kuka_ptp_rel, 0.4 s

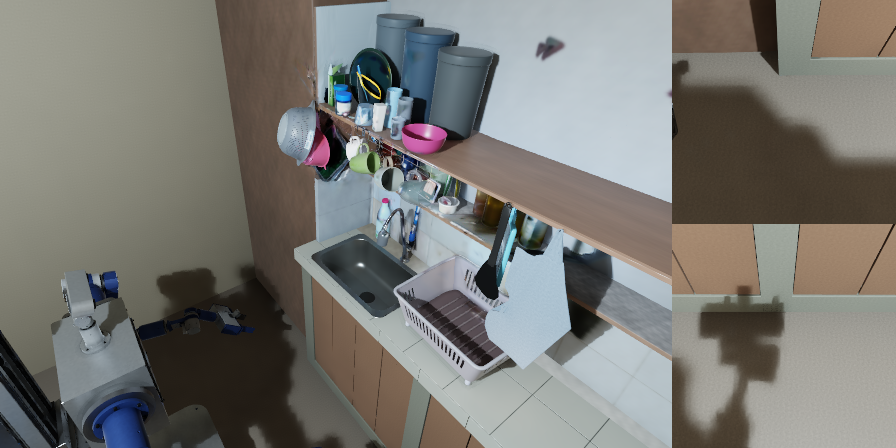R joints -102 79 101 -103 22 44 -13, 576 -393 -664, 75 -1 -66, 1 -100 2, 86. L joints -77 -89 104 -104 17 46 -21, 566 386 -675, 73 0 -68, 1 -100 1, 86. Torso joints 354. Base. Head 0 15. Camera 175 -906 765, 47 68 -56, 82 -57 0

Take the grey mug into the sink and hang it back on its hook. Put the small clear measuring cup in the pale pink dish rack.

R: PTP_REL {A1 -0.95, A2 0.08, A3 0.06, A4 -6.22, A5 1.45, A6 3.36, A7 0.72}
L: PTP_REL {A1 0.22, A2 0.72, A3 0.24, A4 -4.94, A5 -0.49, A6 3.77, A7 0.15}
